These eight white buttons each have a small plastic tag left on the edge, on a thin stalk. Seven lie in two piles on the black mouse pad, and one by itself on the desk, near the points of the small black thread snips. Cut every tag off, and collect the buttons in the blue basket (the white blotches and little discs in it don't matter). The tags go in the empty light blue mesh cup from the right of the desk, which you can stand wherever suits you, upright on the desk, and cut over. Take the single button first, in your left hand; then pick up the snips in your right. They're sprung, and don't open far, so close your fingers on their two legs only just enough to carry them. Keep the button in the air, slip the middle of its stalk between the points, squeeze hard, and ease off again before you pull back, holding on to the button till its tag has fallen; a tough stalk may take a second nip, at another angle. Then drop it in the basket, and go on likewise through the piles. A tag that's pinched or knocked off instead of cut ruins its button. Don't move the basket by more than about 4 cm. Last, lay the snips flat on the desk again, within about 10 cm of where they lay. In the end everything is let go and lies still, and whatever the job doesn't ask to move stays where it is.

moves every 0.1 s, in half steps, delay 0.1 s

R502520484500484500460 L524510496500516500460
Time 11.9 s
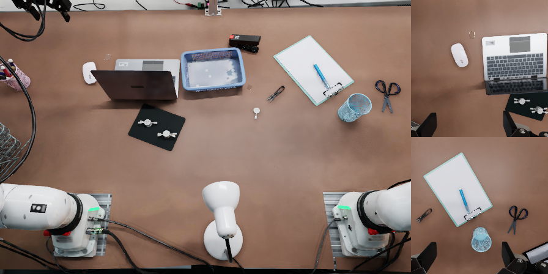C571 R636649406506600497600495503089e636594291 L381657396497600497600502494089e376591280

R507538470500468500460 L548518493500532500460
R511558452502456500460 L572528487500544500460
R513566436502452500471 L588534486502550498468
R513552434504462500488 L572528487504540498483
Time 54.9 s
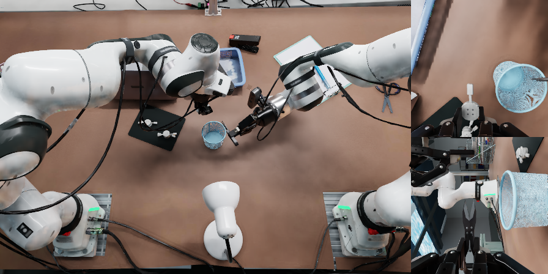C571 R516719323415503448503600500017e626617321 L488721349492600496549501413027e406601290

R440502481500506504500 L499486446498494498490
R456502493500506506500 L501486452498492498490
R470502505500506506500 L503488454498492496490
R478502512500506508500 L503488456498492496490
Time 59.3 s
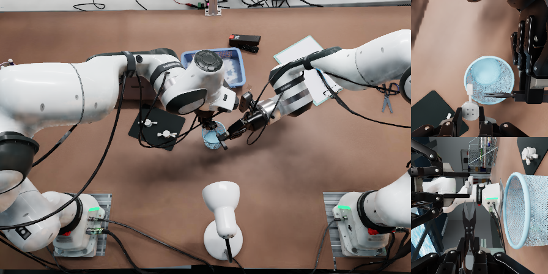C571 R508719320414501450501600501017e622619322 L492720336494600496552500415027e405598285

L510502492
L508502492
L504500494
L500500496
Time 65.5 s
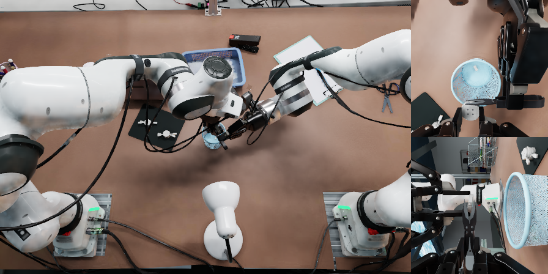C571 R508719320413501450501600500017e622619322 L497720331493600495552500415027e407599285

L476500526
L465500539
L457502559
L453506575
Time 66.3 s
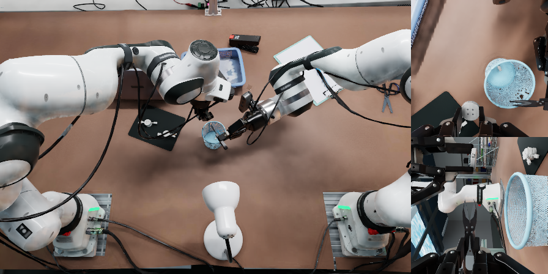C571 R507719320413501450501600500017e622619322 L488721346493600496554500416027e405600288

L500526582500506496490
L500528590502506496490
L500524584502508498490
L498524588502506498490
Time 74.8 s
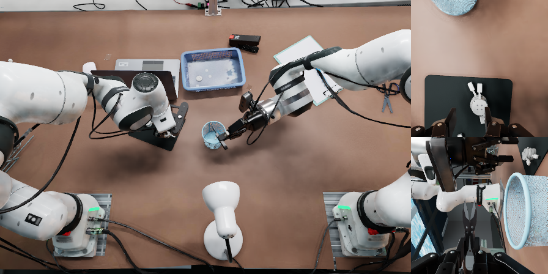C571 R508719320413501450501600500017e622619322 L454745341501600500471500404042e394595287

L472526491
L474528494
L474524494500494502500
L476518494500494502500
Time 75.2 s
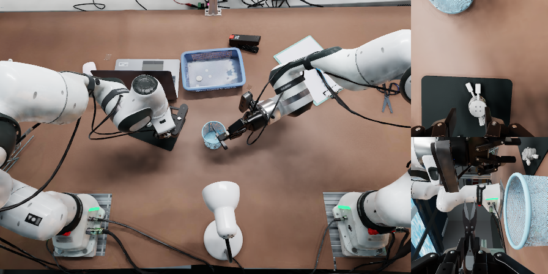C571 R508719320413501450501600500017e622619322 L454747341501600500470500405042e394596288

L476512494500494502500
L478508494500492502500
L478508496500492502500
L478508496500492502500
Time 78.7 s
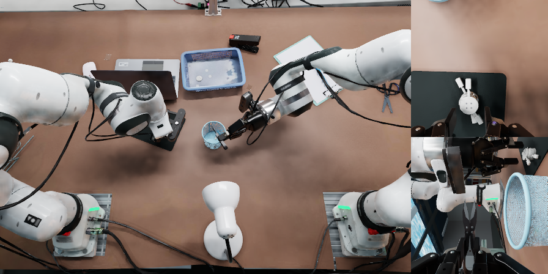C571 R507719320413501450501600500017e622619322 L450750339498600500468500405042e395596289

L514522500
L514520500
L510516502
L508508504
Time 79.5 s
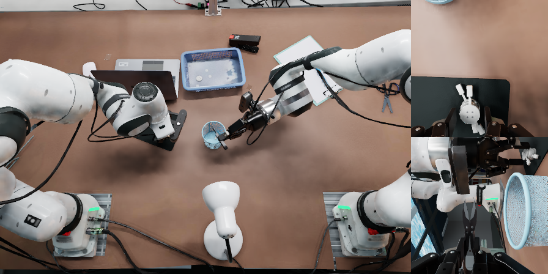C571 R507719320413501450501600500017e622619322 L452753339500600500469500405042e396598292

hold
L496498498
L496498498
L496498498
L496498498
L496498498
L496498498
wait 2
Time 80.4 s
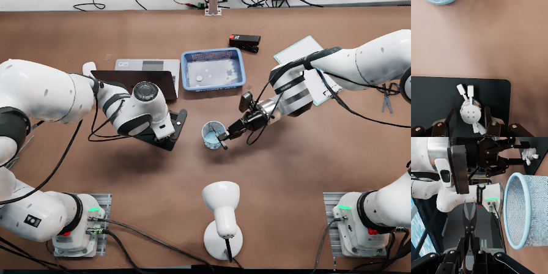C571 R507719320413501450501600500017e622619322 L452753339500600500469500405042e396598292

hold
hold
L500498500500500500460
L500498500500500500460
L500498500500500500460
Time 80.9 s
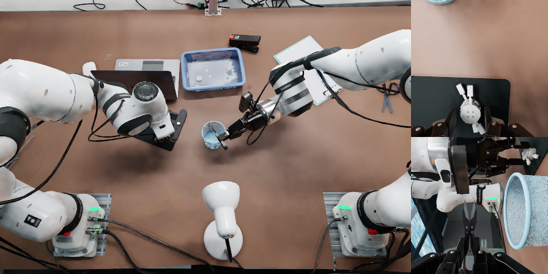C571 R507719320413501450501600500017e622619322 L452753339500600499469499405035e396598292

L500498500500500500473
L500498500500500500474
L500498500500500500474
L500498500500500500474
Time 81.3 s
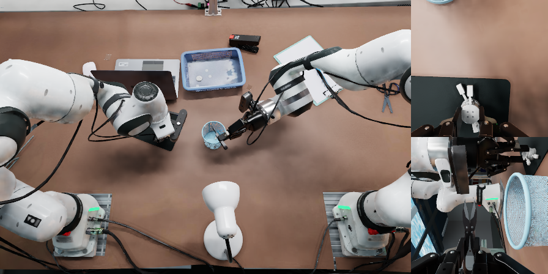C571 R507719320413501450501600500017e622619322 L452753339500600499469499405027e396598291

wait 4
L502482500
L506466502
L524450506500482500490
L542438509500468498490
L560434513500456498490
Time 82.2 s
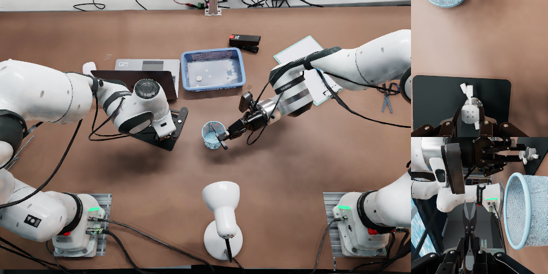C571 R507719320413501450501600500017e622619322 L454749340499600500473499404027e395597289

L572436511500450498490
L578440511498448498490
L580444511496448498490
L578444511496448498490
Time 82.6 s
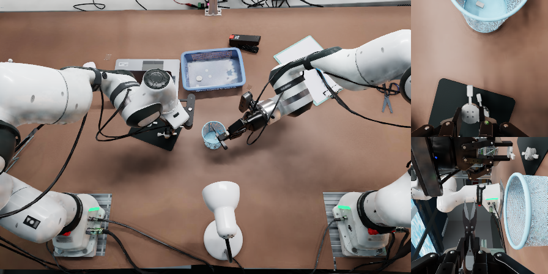C571 R507719320413501450501600500017e622619322 L463739343499600501497501400027e396595286

L576446513496446498490
L576446513496446496490
L578446513496446496490
L578450511496448496490
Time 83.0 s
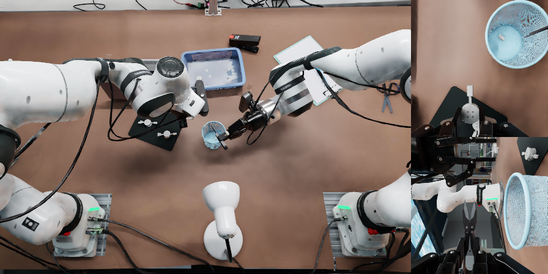C571 R507719320413501450501600500017e622619322 L473729345499600501524502403027e397595285

L578452509496448496490
L568468499494456498490
L560484491494466498490
L550502483492478498490
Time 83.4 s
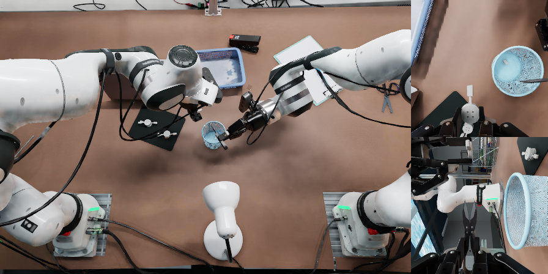C571 R507719320413501450501600500017e622619322 L483719345499600503546503411027e398595284

L542514479492488496490
L538520475492494498490
L535522473494496498490
L530520481494496498490
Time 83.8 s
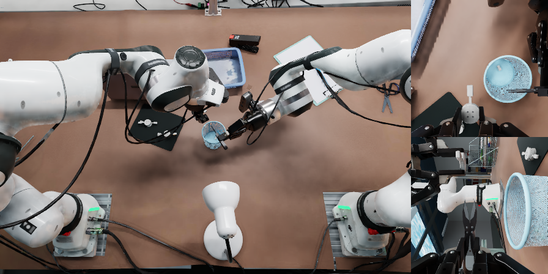C571 R507719320413501450501600500017e622619322 L487718342499600502551502414027e399596283

L530520481494496498490
L528520483494496498490
L526520480494498498490
L524520486494498498490
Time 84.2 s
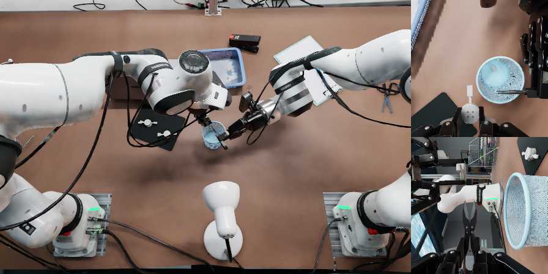C571 R507719320413501450501600500017e622619322 L489718339499600502552502415027e400596282

L524520484494498498490
L524520484494498498490
L524520482494498498490
L524520482494498498490
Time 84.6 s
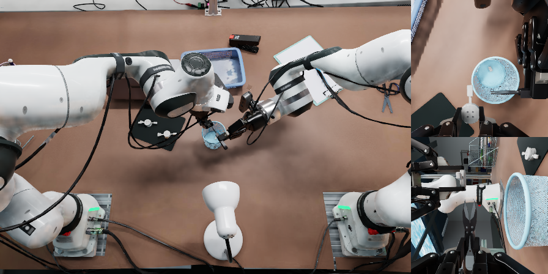C571 R507719320413501450501600500017e622619322 L490718337499600502552502414027e400596282

L522520486494498498490
L518520490494498498490
L516520494494498498490
L514520496494496498490
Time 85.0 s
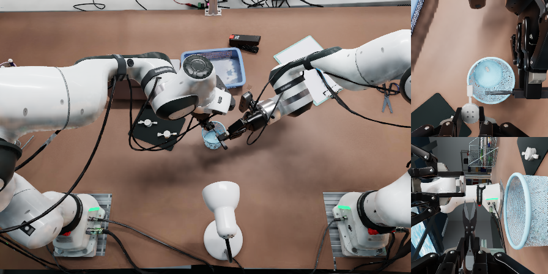C571 R507719320413501450501600500017e622619322 L491717336499600502552502414027e400596282

L514520496494496498490
L514520496494498498490
L516520496494498498490
L516514498
L512508502
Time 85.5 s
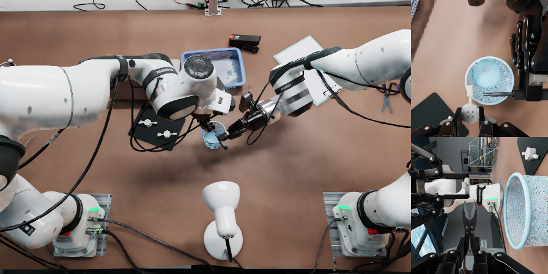C571 R507719320413501450501600500017e622619322 L492720335499600500553501415027e401596283

L508502502
L504496502
L500496502
L498496500
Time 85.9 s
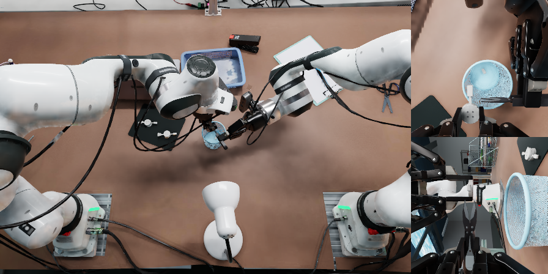C571 R507719320413501450501600500017e622619322 L493721335500600499553499415027e402597285

L498498500
L496498500
L496498500
L494498500
L494498500
L494498500
L494498500
L496500496
L498502494
L500502492
L500502490
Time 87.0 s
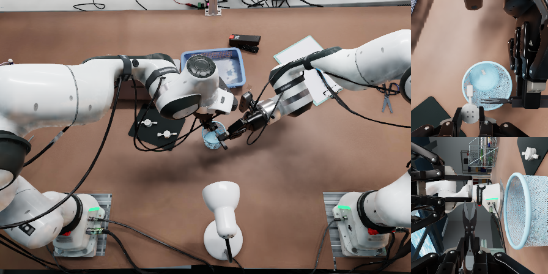C571 R507719320413501450501600500017e622619322 L494720335500600499553499415027e402597285

L500500492
L498500494
L498500496
hold
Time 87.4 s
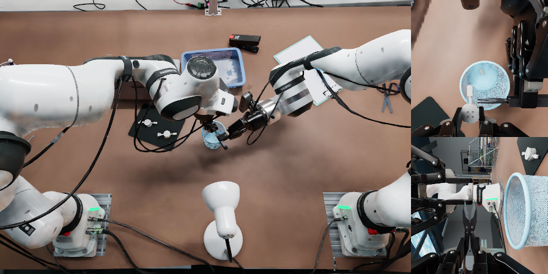C571 R507719320413501450501600500017e622619322 L494721334500600499552499415027e402597284

hold
hold
hold
hold
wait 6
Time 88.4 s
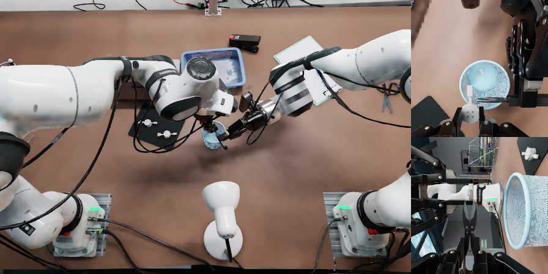C571 R507719320413501450501600500017e622619322 L494721334500600499553499415027e402597284

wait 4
L500500500
L502500496
L504500492
L506500490
L506500490
L506500490
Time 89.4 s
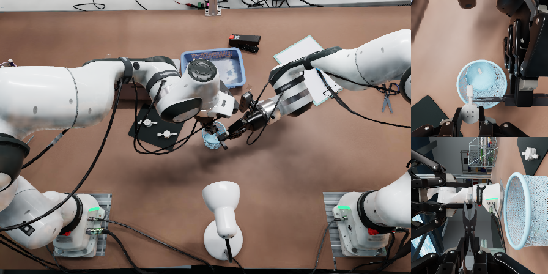C571 R507719320413501450501600500017e622619322 L494721333500600499553499415027e402597284

L506500490
L506500490
L504500492
L502500496
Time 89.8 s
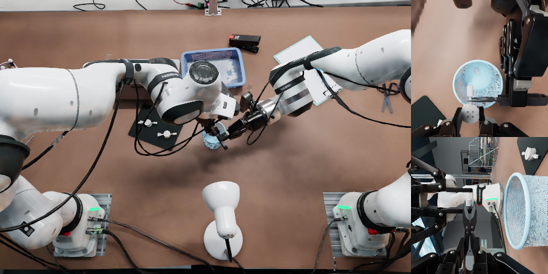C571 R507719320413501450501600500017e622619322 L495721331500600499553499415027e403597283

hold
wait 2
R500500500500500500492
R500500500500500500492
R500500500500500500492
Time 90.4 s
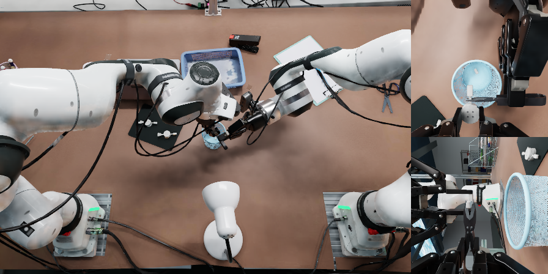C571 R507719320413501450501600500015e622619322 L495721331500600499553499415027e403597283

R500502500500500500495
R502502500500500500495
R502502502500500500495
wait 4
L500500502
L502502502
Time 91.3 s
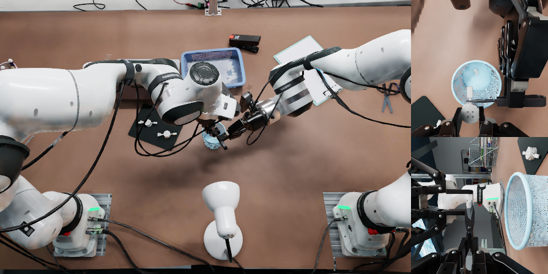C571 R507719320413501450501600500014e622619322 L496720331500600500553499415027e403597283

L504502502
L506502504
L506502502
L506502502
L506502502
L506502502
L506502502
L506502502
R500502498500500500514 L506502502
L506502502
L506500502
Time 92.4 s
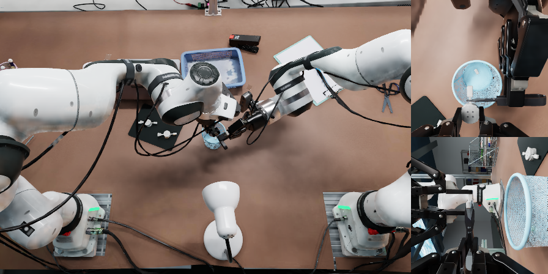C571 R508719320413501450501600500020e622619322 L496720331500600500553500415027e403597283

R498498498500500500491 L506500504
R496494496500498500489 L506502502
R494492496500498500491 L504504502
R494492496 L504504502
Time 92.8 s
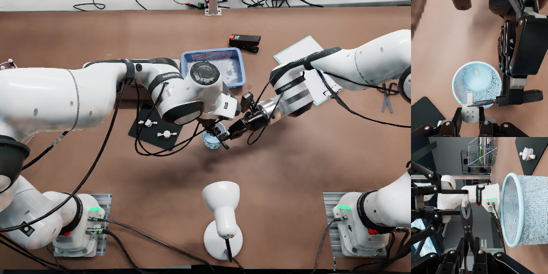C571 R508720321413501450501600500017e622619322 L496720331500600500553500415027e403597283

R494492496
R496492496
R496494498
hold
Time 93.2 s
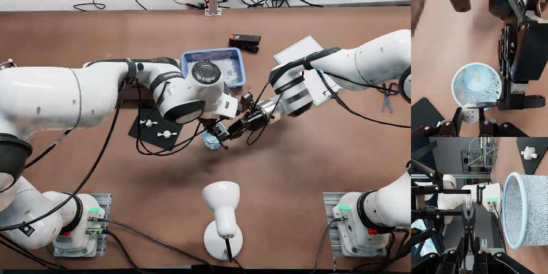C571 R508720320414500450501600499017e622619322 L497721332500600499553499415027e403597284

hold
hold
hold
hold
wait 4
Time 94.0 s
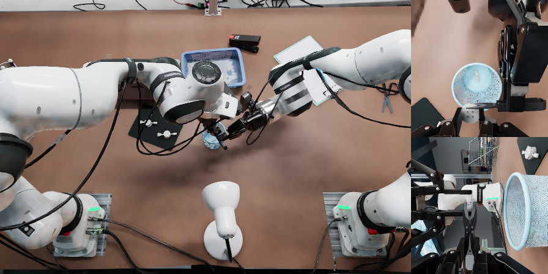C571 R507719320414500450501600499017e622619322 L497721332500600499553499415027e403597284

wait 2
R504502500
R504502500
R504502500 L490500504
R504502500 L482500508
R502502498 L470500525
R502502498 L457500543
R502502496 L453504567500498500490
R502502496 L454506583500496498490
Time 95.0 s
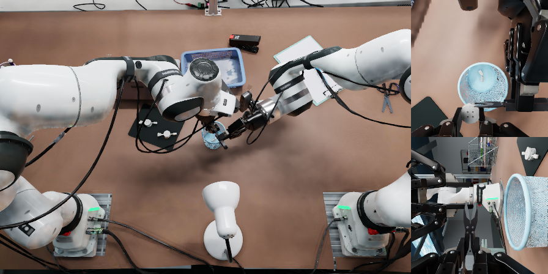C571 R507719321414501450501600500017e622619322 L494721335500600499554500416027e403598285

R502502496 L462508581
L482514584500494498490
L500522588500490498490
L512526586500490498490
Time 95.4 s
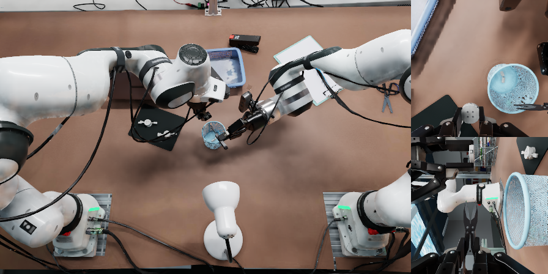C571 R508719320414501450501600499017e622619322 L488722347499600500559500419027e402598288

L516532592498488498490
L516534596498484498490
L514530592498484500490
L512528594498482500490
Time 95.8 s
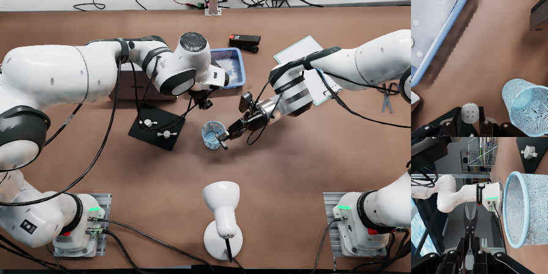C571 R508719320414501450501600499017e622619322 L488725359500600500564500423027e405603295

L512528596500482500490
L512524592500482500490
L512526594500482500490
L512526596500482500490
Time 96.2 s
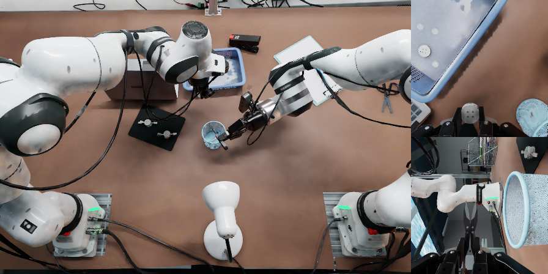C571 R508719320414501450501600499017e622619322 L489729372500600500571500429027e408609302

L512524592500484500490
L512528596498482500490
L512530598498482498490
L512530592500482498490
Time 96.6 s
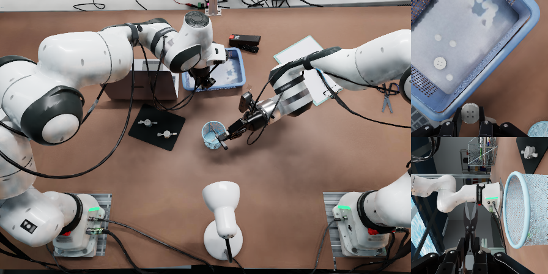C571 R508719320414501450501600499017e622619322 L490733384500600500577500436027e412616309

L512542588500480498490
L513548580500480498490
L513542560498484498490
L513544548498484498490
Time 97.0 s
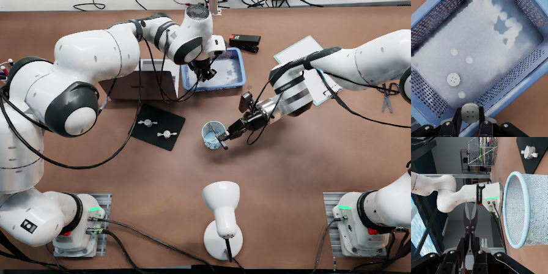C571 R508719320414501450501600499017e622619322 L490739395500600500583500444027e414625315

L511540536498484498490
L511536530500484498490
L510526524500488498490
L510522520500490498490
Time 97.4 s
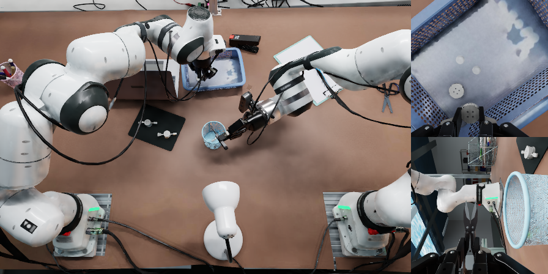C571 R508719320414501450501600499017e622619322 L491746400499600499587500451027e417632319

L510520516500490498490
L510518514500490498490
L510518514500490498490
L510518514500492498490
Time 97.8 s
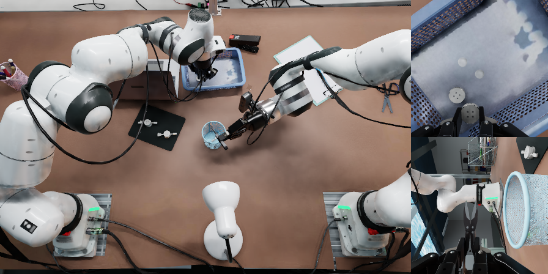C571 R508719320414501450501600499017e622619322 L491749401499600499589501455027e417635320

L510518514502492496490
L510516512502492496490
L510510512502494496490
L512504512
